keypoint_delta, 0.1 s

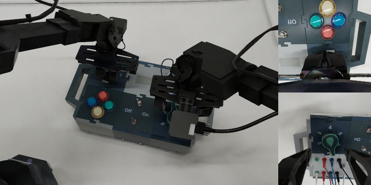R 99 591 264, -1 100 -2, -98 -1 20, 67. L -78 642 376, 0 100 -1, -97 0 25, 0. Camera 741, 0 89 46, 100 0 0

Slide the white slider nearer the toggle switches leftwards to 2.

R492511497504499509502501495 L494497500500500502500500502
